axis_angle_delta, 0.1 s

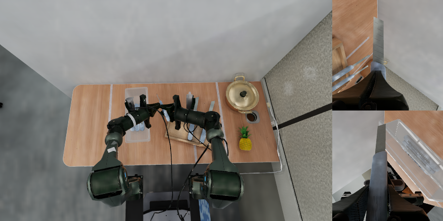R 321 9 182, 38 85 -37, -60 -7 -79, 23. L 350 34 157, 58 -73 -36, 60 8 79, 0. Camera 62 -3 931, 32 0 -95, -1 -100 0

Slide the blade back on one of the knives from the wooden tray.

right position: -0.3 0.2 0.1; rotation: 0.27 0.09 0.96 1.1; gripper: 0.0
left position: -1.8 -0.9 1.1; rotation: -0.18 0.10 -0.98 0.8
